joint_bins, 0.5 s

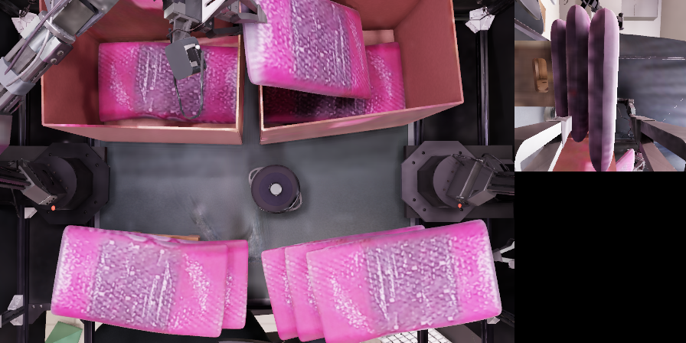R joints 154 7 46 -44 118 64, -160 -501 210, -19 98 1, -1 -1 100, 54. L joints 40 9 -19 -33 61 131, 260 -1 358, -2 -76 -65, 3 -65 76, 30. Camera 8 -2 921, 2 0 -100, -1 -100 0

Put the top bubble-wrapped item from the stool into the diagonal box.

128 128 128 128 128 128 255 123 157 108 125 123 134 0
